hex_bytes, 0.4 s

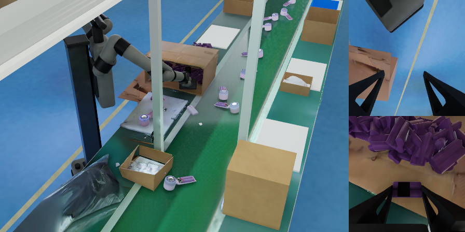R 90 1424 2323, 2 70 71, 100 -1 -2, 66. L -526 1441 2543, 0 100 1, -98 0 19, 89. Base. Camera 1449, 0 58 81, 100 0 0

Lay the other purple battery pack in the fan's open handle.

8487CC7EB81D8237F45F3800800800800800800034800800800
